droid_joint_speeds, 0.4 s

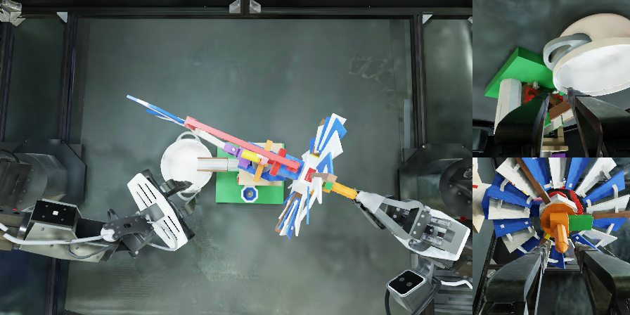R joints 48 -33 66 -101 75 32, -13 -176 268, 39 92 1, -5 1 100, 26. L joints -17 -3 38 37 43 100, -12 100 89, 32 -39 -86, 79 61 2, 18. Camera 2 -4 694, 9 2 -100, 1 -100 -2

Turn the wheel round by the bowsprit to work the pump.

[-0.13, 0.02, -0.01, -0.08, -0.10, 0.04, 0.56, 0.00, 0.00, 0.00, 0.00, 0.00, 0.00, 0.70]
